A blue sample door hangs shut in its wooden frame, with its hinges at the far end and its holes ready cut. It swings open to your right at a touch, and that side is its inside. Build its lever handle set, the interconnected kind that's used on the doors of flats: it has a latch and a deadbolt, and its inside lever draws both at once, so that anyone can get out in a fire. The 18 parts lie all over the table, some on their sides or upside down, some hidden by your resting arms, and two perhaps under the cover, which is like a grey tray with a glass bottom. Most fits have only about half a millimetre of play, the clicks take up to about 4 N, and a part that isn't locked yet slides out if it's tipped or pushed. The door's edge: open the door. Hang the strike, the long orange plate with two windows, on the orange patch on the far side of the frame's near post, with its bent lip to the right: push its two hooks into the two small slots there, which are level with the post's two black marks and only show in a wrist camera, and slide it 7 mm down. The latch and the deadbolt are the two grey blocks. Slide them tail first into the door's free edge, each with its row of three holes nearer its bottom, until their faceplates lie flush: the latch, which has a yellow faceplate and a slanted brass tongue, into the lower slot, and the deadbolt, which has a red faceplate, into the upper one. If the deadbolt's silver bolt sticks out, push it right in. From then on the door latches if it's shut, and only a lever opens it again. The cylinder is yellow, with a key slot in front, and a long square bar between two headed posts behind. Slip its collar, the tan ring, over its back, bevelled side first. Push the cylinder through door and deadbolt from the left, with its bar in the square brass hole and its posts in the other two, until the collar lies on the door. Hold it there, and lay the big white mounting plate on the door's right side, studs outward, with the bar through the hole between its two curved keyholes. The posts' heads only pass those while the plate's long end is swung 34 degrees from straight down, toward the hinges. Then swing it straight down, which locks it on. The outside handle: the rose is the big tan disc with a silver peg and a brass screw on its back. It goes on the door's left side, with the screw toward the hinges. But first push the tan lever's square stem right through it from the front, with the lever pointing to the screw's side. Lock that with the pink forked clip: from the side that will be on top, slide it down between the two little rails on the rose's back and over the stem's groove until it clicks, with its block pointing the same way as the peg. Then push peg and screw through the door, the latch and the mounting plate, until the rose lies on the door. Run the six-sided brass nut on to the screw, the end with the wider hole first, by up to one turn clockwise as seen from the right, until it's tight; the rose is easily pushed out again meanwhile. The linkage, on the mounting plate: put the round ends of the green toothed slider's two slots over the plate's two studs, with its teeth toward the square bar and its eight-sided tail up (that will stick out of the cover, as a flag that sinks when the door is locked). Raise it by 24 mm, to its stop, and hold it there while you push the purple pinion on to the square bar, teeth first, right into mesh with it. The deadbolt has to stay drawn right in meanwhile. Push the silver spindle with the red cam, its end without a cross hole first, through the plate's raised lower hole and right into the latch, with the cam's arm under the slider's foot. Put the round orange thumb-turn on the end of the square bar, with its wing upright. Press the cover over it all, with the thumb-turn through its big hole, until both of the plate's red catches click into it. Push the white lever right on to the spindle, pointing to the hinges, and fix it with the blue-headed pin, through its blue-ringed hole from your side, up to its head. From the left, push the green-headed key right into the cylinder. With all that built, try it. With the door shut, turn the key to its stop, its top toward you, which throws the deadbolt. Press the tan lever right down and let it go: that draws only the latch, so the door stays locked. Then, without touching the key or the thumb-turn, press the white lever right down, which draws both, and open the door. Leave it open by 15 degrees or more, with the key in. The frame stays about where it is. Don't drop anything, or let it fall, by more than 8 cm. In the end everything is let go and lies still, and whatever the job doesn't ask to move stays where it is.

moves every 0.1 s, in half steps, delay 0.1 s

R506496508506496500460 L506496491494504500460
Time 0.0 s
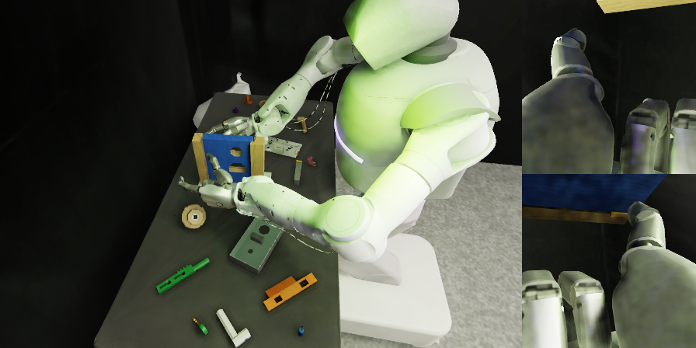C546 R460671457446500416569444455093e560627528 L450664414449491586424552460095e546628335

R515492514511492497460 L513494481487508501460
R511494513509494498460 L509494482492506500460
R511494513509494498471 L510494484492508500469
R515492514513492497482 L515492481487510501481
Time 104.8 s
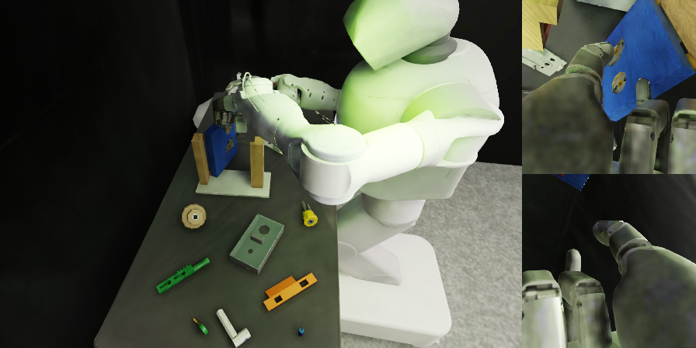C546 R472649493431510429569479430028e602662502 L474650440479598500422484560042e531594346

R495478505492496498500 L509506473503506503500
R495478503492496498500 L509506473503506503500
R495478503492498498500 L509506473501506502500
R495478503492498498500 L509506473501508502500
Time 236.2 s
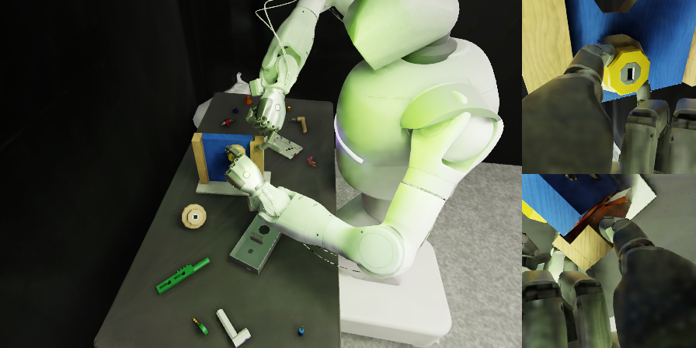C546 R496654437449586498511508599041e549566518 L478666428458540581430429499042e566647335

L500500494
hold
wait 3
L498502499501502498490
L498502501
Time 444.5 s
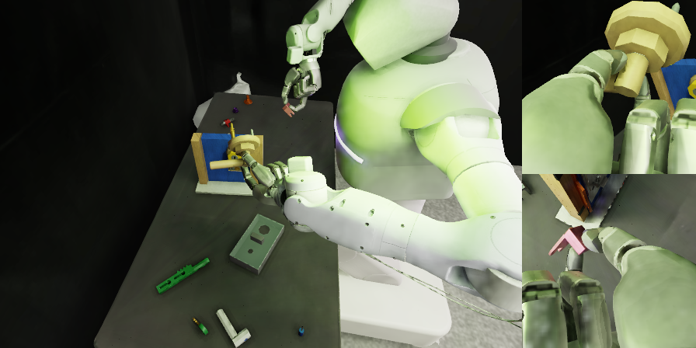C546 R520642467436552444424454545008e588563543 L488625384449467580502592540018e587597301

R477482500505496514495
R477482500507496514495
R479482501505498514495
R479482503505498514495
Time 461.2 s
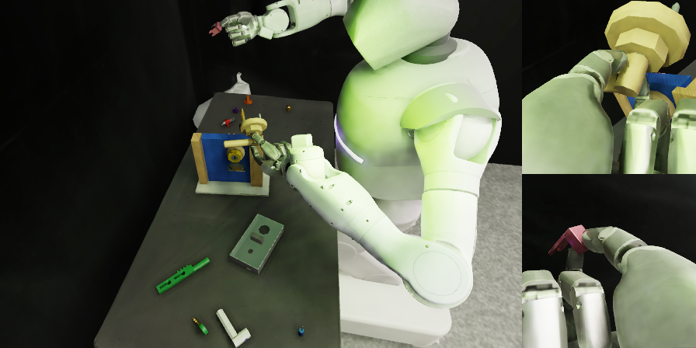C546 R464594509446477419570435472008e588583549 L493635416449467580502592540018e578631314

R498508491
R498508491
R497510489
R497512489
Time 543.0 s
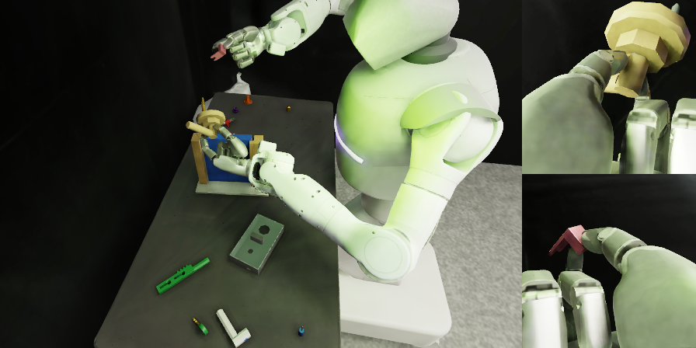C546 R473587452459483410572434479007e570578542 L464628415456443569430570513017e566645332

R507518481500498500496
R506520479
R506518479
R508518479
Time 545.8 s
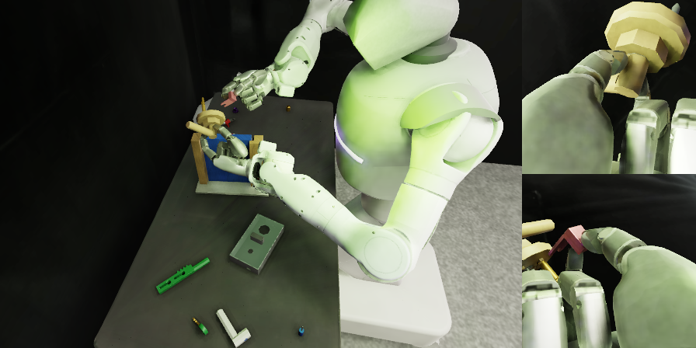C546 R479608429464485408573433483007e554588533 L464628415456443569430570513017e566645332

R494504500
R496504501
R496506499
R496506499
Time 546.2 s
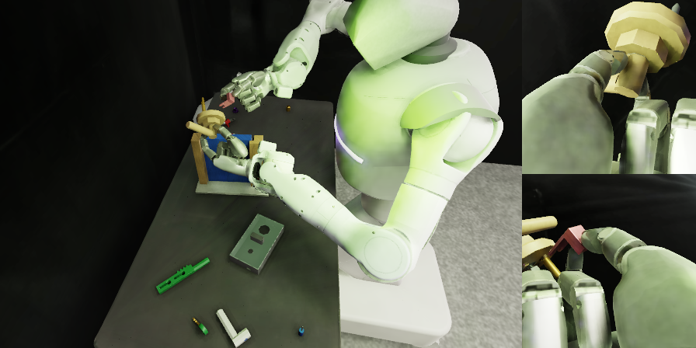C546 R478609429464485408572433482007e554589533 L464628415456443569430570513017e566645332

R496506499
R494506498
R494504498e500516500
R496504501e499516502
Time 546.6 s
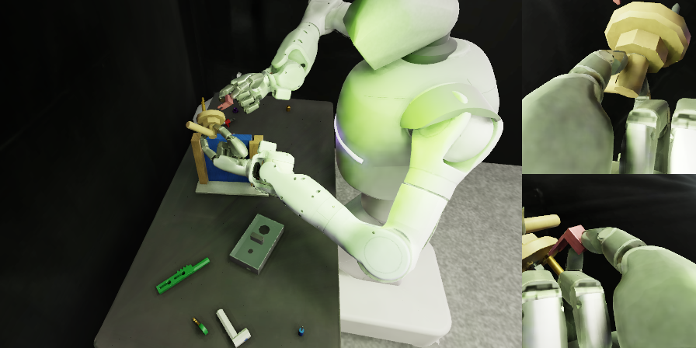C546 R477610428464485408573433482007e553590532 L464628415456443569430570513017e566645332

R495506503
R496504499
R498502499
hold
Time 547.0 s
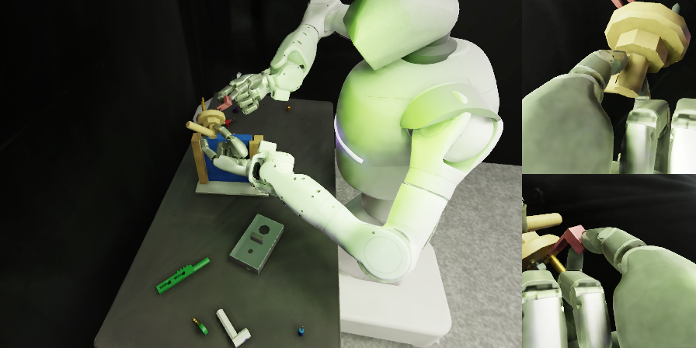C546 R476611428464485408572433482007e553592532 L464628415456443569430570513017e566645332

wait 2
R499502502
R498506501502500501496
R496506501
R496506499
R498506499502498501496
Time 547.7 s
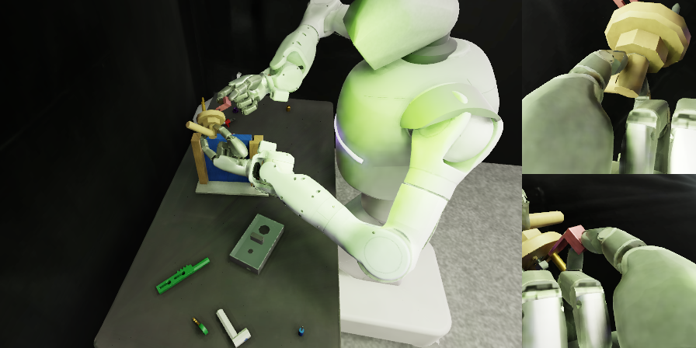C546 R476612429464486408573434482007e553592532 L464628415456443569430570513017e566645332

R498508499
R496506501
R496506501
Re501512502
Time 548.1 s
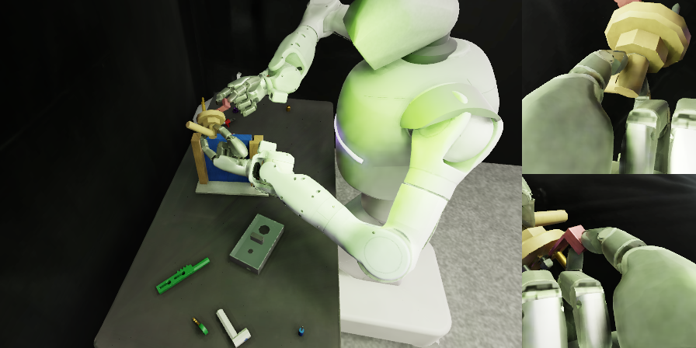C546 R475613429464486408573434482007e553592532 L464628415456443569430570513017e566645332

Re501512502
hold
hold
hold
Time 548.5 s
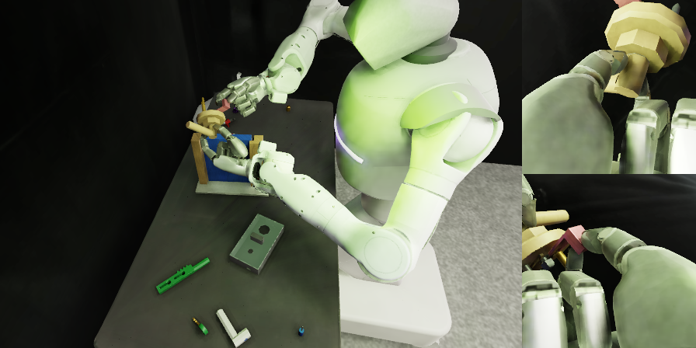C546 R475614429465486407573434482007e553594532 L464628415456443569430570513017e566645332

R501504498500498500496
R499506496
R497506495
R497504497
R496504499
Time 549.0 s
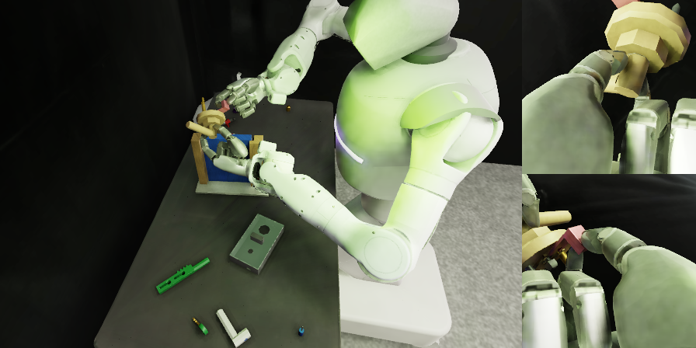C546 R474615428465486407573434482007e552594531 L464628415456443569430570513017e566645332

R496504499
R496504499
R496504501
R496506501
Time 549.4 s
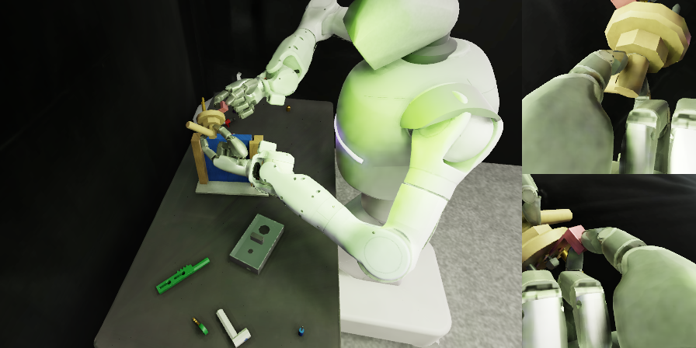C546 R473615428465486407573434483007e552594531 L464628415456443569430570513017e566645332

R496506501
R494506500
R494506500e500514500
R496506499e502514501
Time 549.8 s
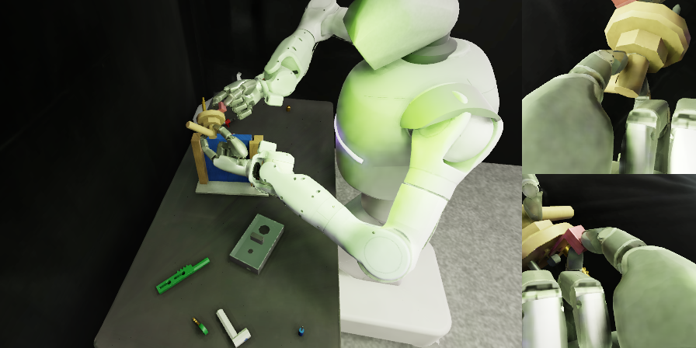C546 R472616428465486407573434483007e552595530 L464628415456443569430570513017e566645332

hold
hold
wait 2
R500502500500498500496
R498504501
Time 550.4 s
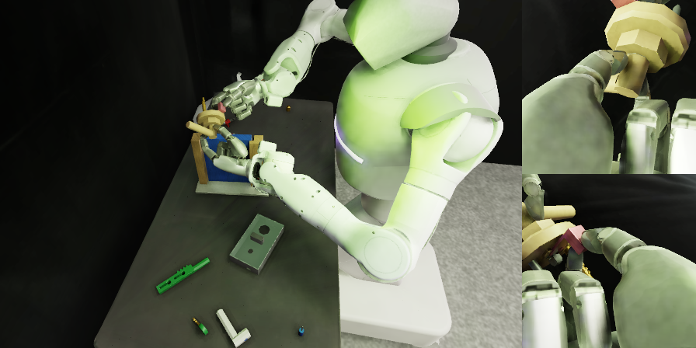C546 R472616428466486407573434483007e552596530 L464628415456443569430570513017e566645332

R498506501498498501496
R498506501
R498506501499498502496
R496506501
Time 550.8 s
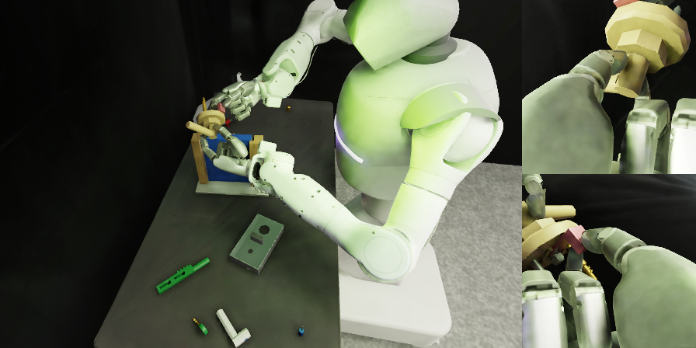C546 R471617429467484407574435485007e552597530 L464628415456443569430570513017e566645332

R496504501
R496504501
R496506501
R496506501
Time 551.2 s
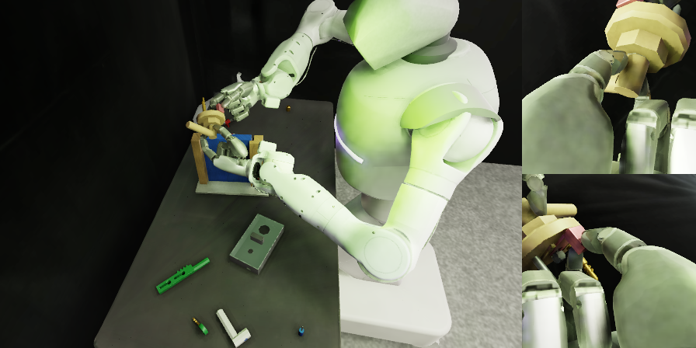C546 R470618429468484407575435485007e551597530 L464628415456443569430570513017e566645332

R496506501
R494506500
R496504501
Re502512501
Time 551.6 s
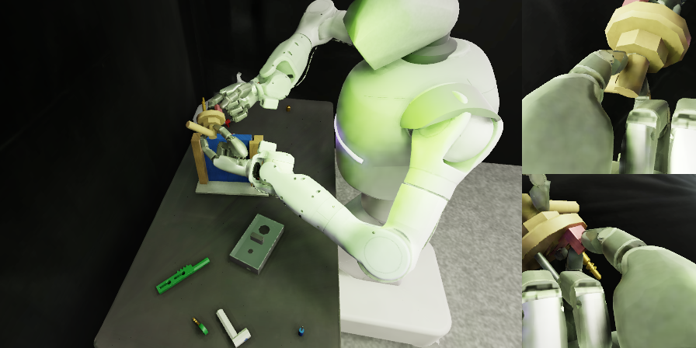C546 R469619429468484407575435485007e551598530 L464628415456443569430570513017e566645332

Re501512502
hold
hold
hold
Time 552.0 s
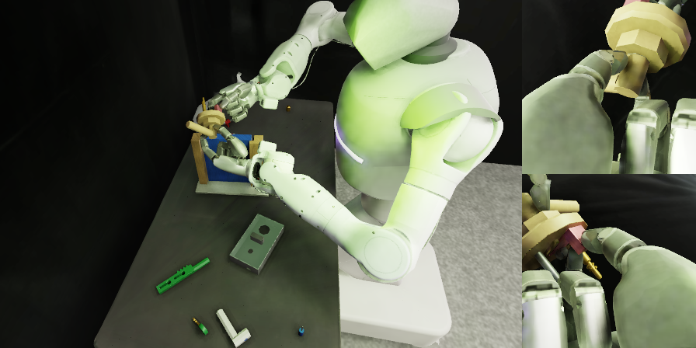C546 R469619429468484407575435485007e551599530 L464628415456443569430570513017e566645332

R500504500
R498504499
R498502499
R498502499
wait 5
R502500501
R502500501500500500514
R502500501500500500514
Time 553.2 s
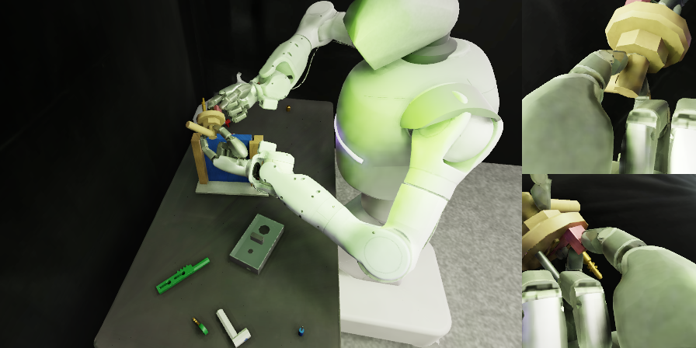C546 R469619429468484407575435485007e551599530 L464628415455443569430570513017e566645332

R500500500500500500510
R500496500 L499504498
R500496500
R500496500
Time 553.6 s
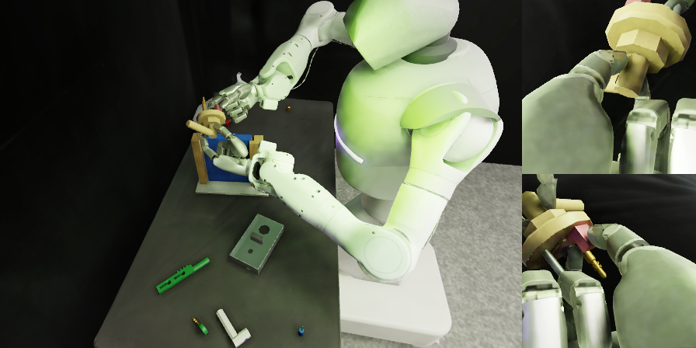C546 R469620429468485407574435485016e551599530 L464628415456442569430570514017e566645332

R500496500
R502496507
R505498514
R504500516
R504500509
R504500507
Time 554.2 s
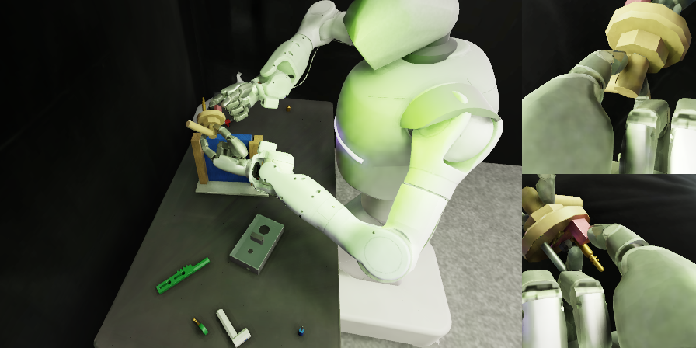C546 R470620431468485407574435485016e552599531 L464628415456443569430570513017e566645332

R504500509
R503500511
R504498509
R504498509
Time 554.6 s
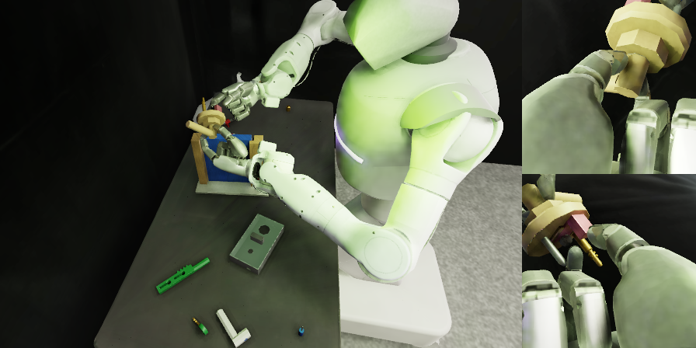C546 R470620433467485407574435485016e554599533 L464628415456443569430570513017e566645332

R502498507
R502500507
R502500507
R501498504
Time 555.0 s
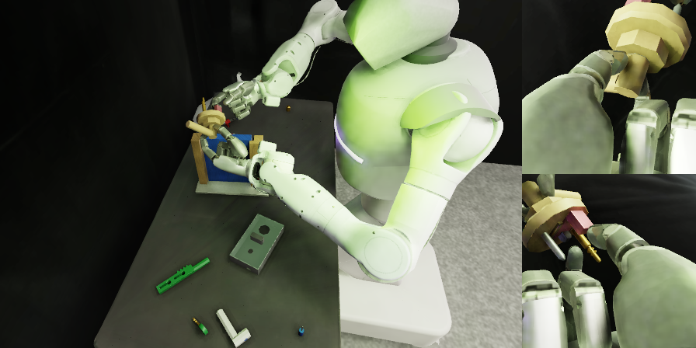C546 R471620435467485407574435485016e555599534 L464628415456443569430570513017e566645332

R503498503
R503498505
R502500507
R502500507
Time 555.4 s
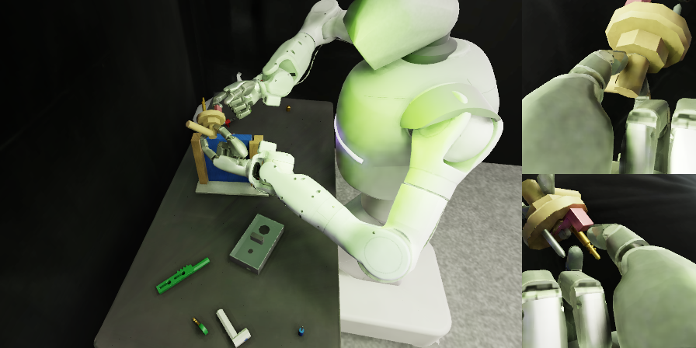C546 R471621436467485407574435485016e556599534 L464628415456443569430570513017e566645332

R502500507
R502498507
R502498507
R503498505
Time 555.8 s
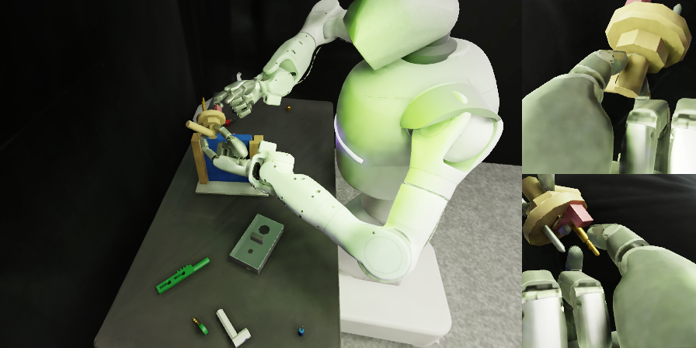C546 R472621438467485407574435485016e557599535 L464628415456443569430570513017e566645332

hold
hold
hold
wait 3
R504502509500500500529 L496508493496500499490
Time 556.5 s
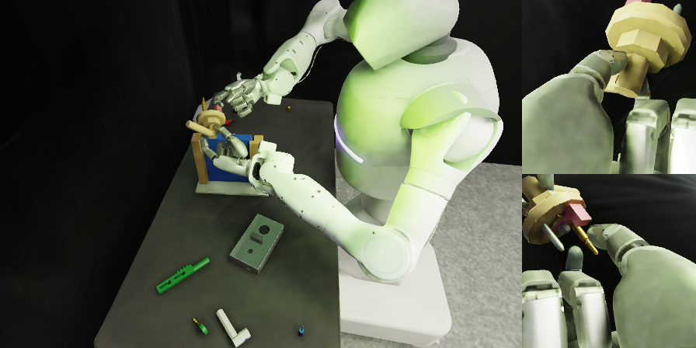C546 R472621438468485407575435485016e558599536 L464628415456443569430570513017e566645332

R508502519501500502529 L491516485493500496490
R508502525501500502515 L492518483493502494490
R506502522 L492516483493502494490
R505500514503500505500 L494516484493502494490
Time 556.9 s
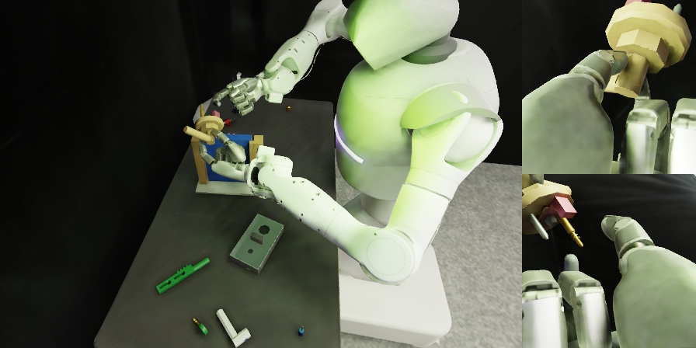C546 R474621442468485407575436485044e560598538 L463631412454447572432573511017e566643330

R502498507506498508500 L494520484493502494490
R503496505506498508500 L493522486494502492490
R503496505506498510500 L495522486494502492490
R503496505508498510500 L496522484492502492490
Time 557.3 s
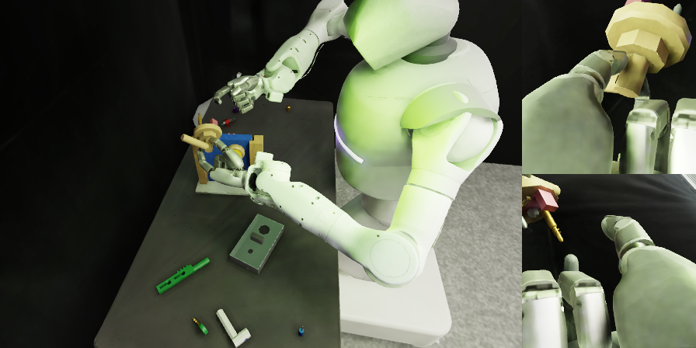C546 R474621443470487406579441483044e562598539 L461636409453453575436577508017e566641327

R501496504506500508500 L497516489493502494490
R501496504504500507500 L498518491496504493490
R503496505506498510500 L502524494495504488490
R503494505508498510500 L502526492495504488490
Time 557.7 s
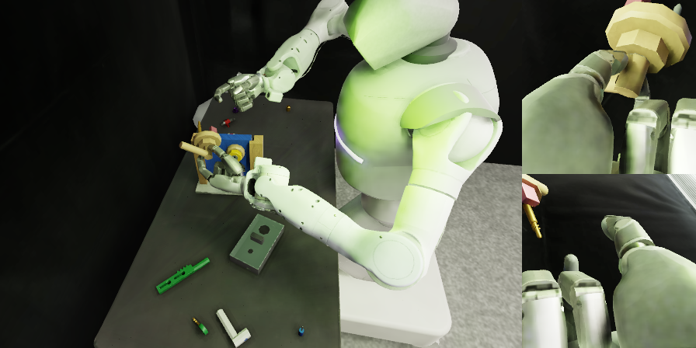C546 R475620444472489405583447482044e562597539 L461640407451460578442581505017e567639325

R503494505508498510500 L502526492494504490490
R503496505508498510500e507506504 L502526492495504488490
R501496504506498508500e507508504 L502520494496504491490
R503498505506498508500 L503520497496504491490
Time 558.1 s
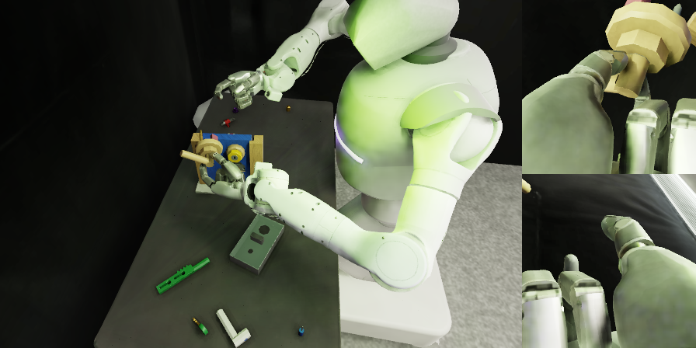C546 R476619445474492404587455480044e563597540 L461646405451467580448586504017e567638324

R503496505508498510500 L505524497497504489490
R503494505507498512500 L503528497495504488490
R503494505507498512500 L503528497495504488490
R503496505508498510500 L505526495495504488490
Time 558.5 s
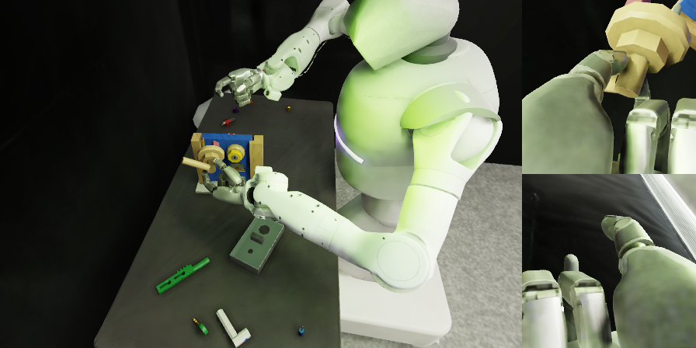C546 R476618446476495403590462480044e564597540 L462650404450472582455589503017e567637323

R501496504506498508500 L505518497498502491490
R503496505506498508500 L504518499498502491490e503506503
R503494505506498510500 L506524500497504489490
R503494505507498512500 L506528500495506486490
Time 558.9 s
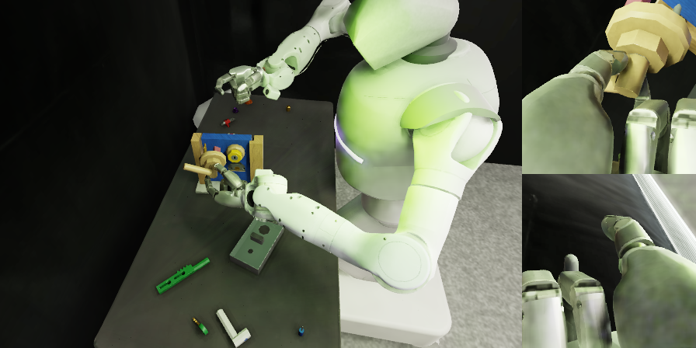C546 R477617447478499402593470479044e565596541 L463656404450479584463593501017e567636322

R502494507507498512500 L506528500495506486490
R502494507508498510500e509508504 L507526498497504487490
R501496502506498508500e507512504 L504516499498502491490
R503500505504498507500 L504516501498504493490
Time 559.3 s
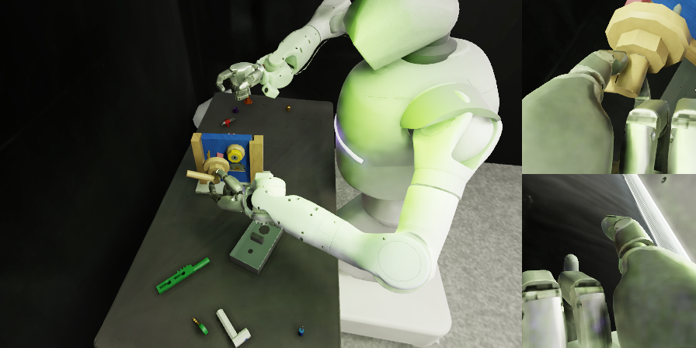C546 R478616448480503402596479480044e566596542 L465661403452486586472596500017e567636322

R503498505506498510500 L508522502497504489490
R503496505508498510500 L510526503497504487490
R503494505510498511500 L508526500497506487490
R502494507509498513500 L510526503497506487490
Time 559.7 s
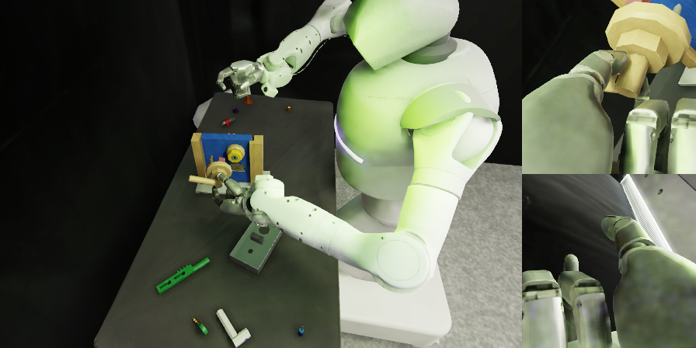C546 R478615448481505402597485480044e567597542 L466666404453491588478598499017e567635322

R501496504504498507500 L506514502498504493490
R501496502504498507500 L506516502500504492490
R503496503508498510500 L509522504499504489490e486486496
R503496505508498510500 L511524507497506487490e485482496
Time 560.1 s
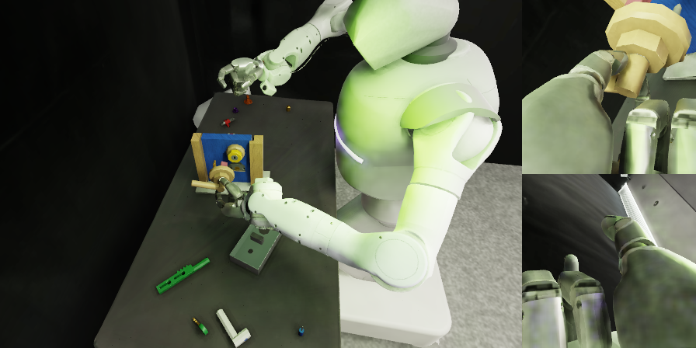C546 R479614449482509402598493482044e567596543 L467670403455495589486599498017e566635322

R502496507508498510500e507510504 L508522502497506487490
R503496505509498513500e507510504 L511524505499506487490
R501500504506500508500 L509516504500504492490
R501498502504500507500 L509516504498504491490
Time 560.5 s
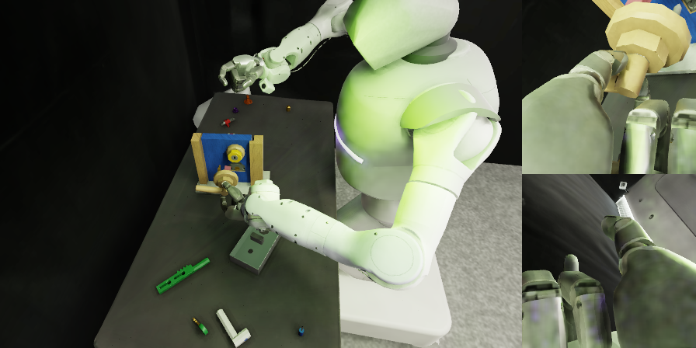C546 R480614450483514403599503483044e569597543 L470676405459501591496600496017e563632322

R503498503508498510500 L509522506499504489490e482482499
R503498505510496511500 L511524507499504487490e480478499
R503496505510496511500 L510522503497506489490
R503496503507498512500 L511522505497506489490
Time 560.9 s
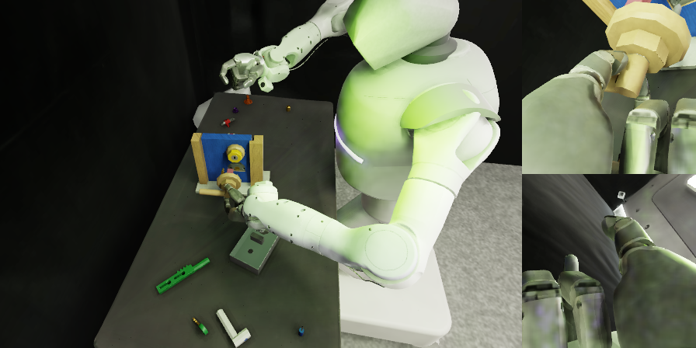C546 R480613451483519403598511485044e569596543 L472681405462506592504600495017e560630322

R503498503510498515500 L510522509499506489490
R503500505514496516500 L510522509499504487490
R505498505514496518500e507510504 L512522509499506487490e478482505
R503498503508498510500e505514503 L507514506500504494490e477474500
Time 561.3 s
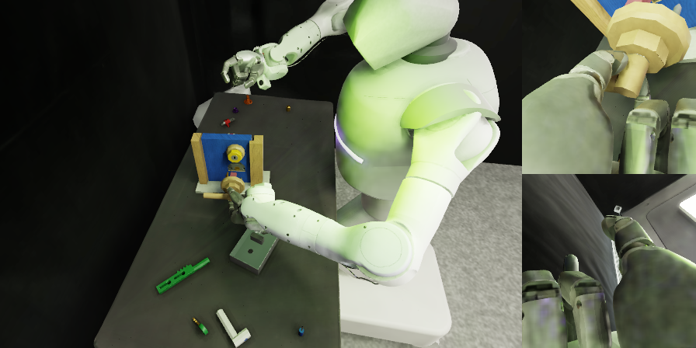C546 R481613451483525405596524490044e570595544 L474686407466510594513599494017e558630324

R503502503511498511500 L499500512
R506502502517494521500 L502500523
R503500503514496518500 L503500521
R504502501516496519500 L502500509e487486503
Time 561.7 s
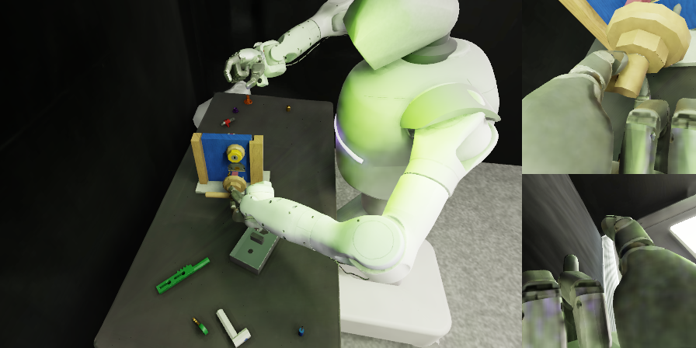C546 R482613452483532407593536495044e571596544 L475687410467511594514599493017e555628324

R506504502521494524500 Le486480498
R506504502522494527500 L496496499
R506506500524494527500
R505508497524492525500e502506501
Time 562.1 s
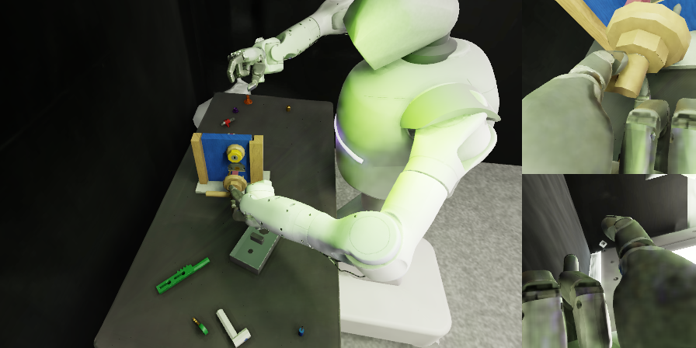C546 R484614452480543412585552506044e571595544 L475687410467511594514599493017e553625324

R505508497524492525500e500508500
R507514498524494525500 Le487482501
R507512496524494525500 Le485478500
R506514493524494525500
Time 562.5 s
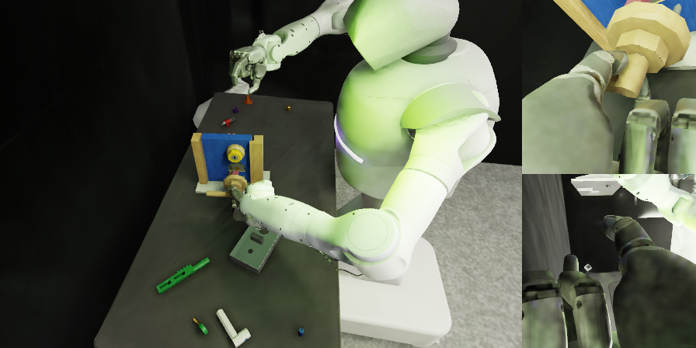C546 R485617451475555420573564522044e571595544 L475687411467511594514599494017e552624324

R504514493524494525500
R504516491524492525500
R506516491524492525500
R504518491527494524500 Le491486502
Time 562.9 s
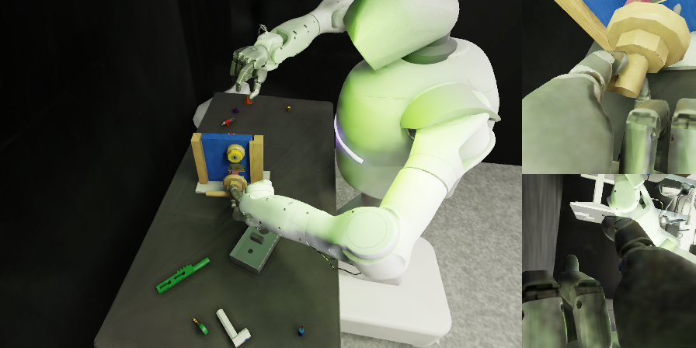C546 R486620450468564430559571538044e570593544 L475687411467511594514599493017e552623324

R503518490527494524500 Le489484501
R501520490527492524500
R500520492527492524500
R498520491527492522500
